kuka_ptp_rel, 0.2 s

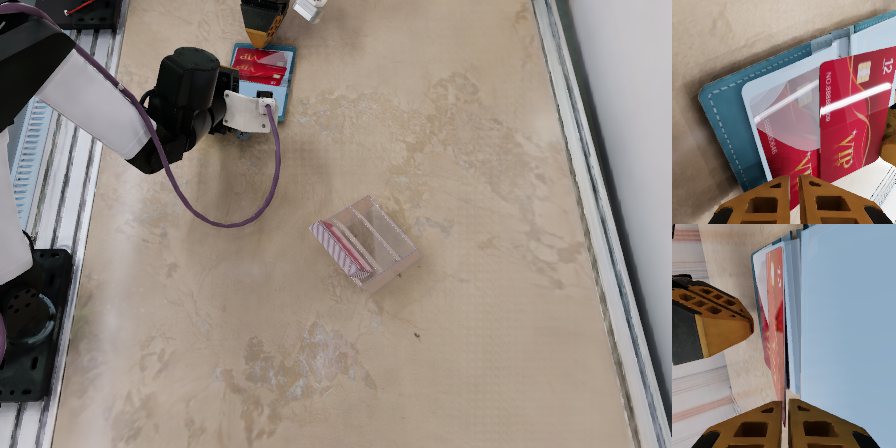R joints 50 112 37 44 -20 79, 240 70 35, 26 84 -48, -15 -45 -88, 0. L joints -8 113 65 -51 41 13, 280 158 28, -21 -62 -75, -23 -72 66, 0. Camera 382 -537 753, 2 44 -90, 100 -3 1

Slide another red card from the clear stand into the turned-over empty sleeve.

R: GRIP(0.0)
L: PTP_REL {A1 0.04, A2 0.14, A3 0.08, A4 0.06, A5 -0.01, A6 -0.09}
